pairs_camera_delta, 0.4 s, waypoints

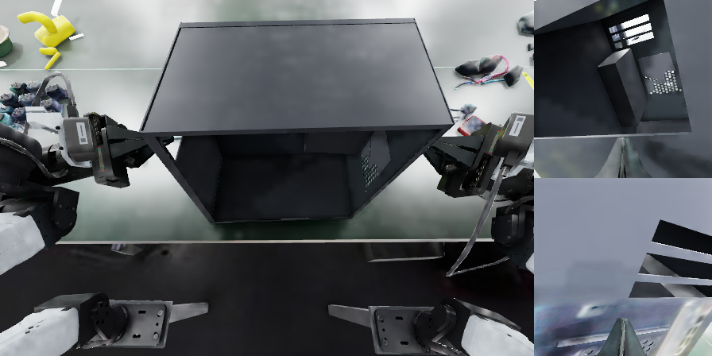R 234 -57 358, -88 -44 19, 46 -89 8, 0. L -157 -59 355, 96 -26 9, 27 95 -13, 0. Camera 554, 0 -45 -89

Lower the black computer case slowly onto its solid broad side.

R: position x=-4 y=-5 z=-9 rotation rx=+0.2 ry=-0.3 rz=+0.7 | L: position x=+3 y=+2 z=-1 rotation rx=-0.5 ry=+0.7 rz=+0.8
